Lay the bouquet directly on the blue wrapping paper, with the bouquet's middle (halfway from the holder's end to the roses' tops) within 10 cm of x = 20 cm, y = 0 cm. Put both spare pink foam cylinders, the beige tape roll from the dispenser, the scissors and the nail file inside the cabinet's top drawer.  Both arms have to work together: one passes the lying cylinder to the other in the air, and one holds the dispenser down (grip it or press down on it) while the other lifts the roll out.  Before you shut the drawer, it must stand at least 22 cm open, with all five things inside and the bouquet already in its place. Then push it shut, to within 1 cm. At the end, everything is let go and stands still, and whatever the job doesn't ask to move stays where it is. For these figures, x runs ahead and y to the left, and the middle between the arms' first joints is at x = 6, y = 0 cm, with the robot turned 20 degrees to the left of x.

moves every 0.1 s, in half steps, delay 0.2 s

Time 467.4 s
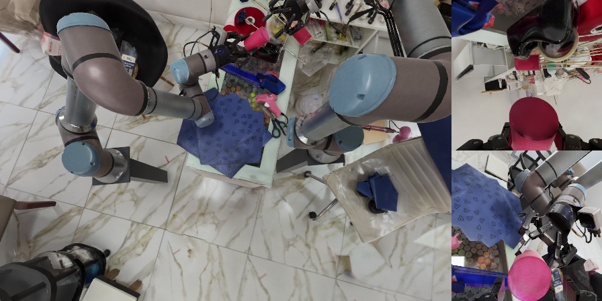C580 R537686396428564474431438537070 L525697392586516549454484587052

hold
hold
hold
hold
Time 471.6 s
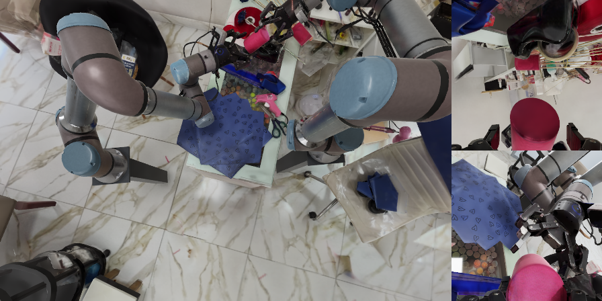C580 R531692393428564473431438537056 L525697391586516549453484587081

R522472509
R520476507
R518478507
R516482507
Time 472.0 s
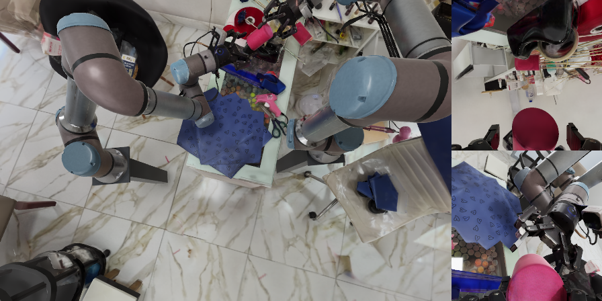C580 R533689394428564473431438537056 L525697391586516549453484587081

R516482507
R514484507
R514484505
R512486505
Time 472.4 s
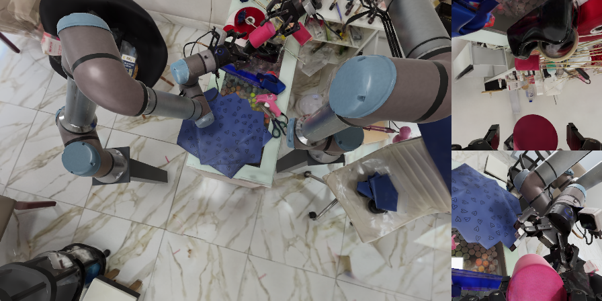C580 R535686395428564473431438537056 L525697391586516549453484587081

R512488505
R510488504
R510490504
R508490502
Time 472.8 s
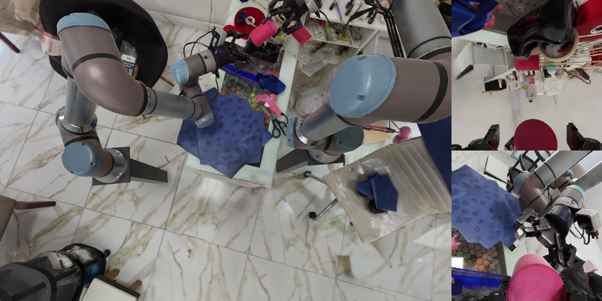C580 R536685395428564473431438537056 L525697391586516549453484587081

R508492502
R508492502
R508494502
R508494502
